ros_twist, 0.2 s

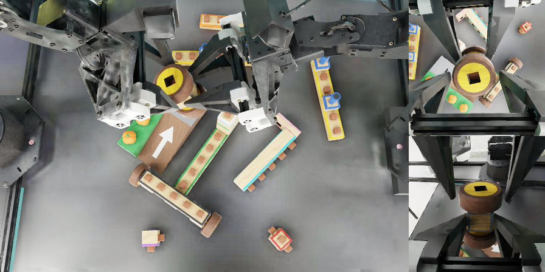R 14 18 321, -21 92 -33, 98 18 -12, 31. L 11 48 350, -2 -54 -84, -99 -12 10, 60. Camera -167 -22 774, 25 5 -97, 3 -100 -4

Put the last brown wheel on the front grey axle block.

right_twist: {linear: {x: 0.008, y: 0.002, z: 0.001}, angular: {x: -0.01, y: -0.02, z: 0.00}}
right_gripper: {position: 0.000}
left_twist: {linear: {x: 0.001, y: 0.012, z: 0.015}, angular: {x: 0.00, y: 0.00, z: 0.00}}
left_gripper: {position: 0.061}
